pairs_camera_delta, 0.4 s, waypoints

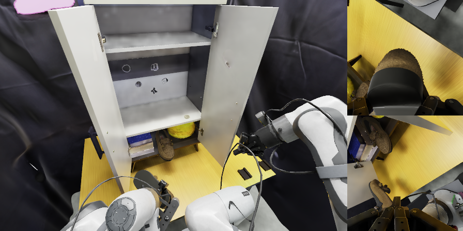R 264 153 647, -63 54 56, 72 67 16, 0. L -58 343 662, 16 36 92, -54 81 -22, 70. Camera 940, 0 -80 -60

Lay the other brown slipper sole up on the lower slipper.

R: position x=+50 y=-7 z=+60 rotation rx=-0.6 ry=+4.2 rz=+2.1 | L: position x=-1 y=-1 z=+0 rotation rx=+0.3 ry=-0.1 rz=+0.1 grip=-40
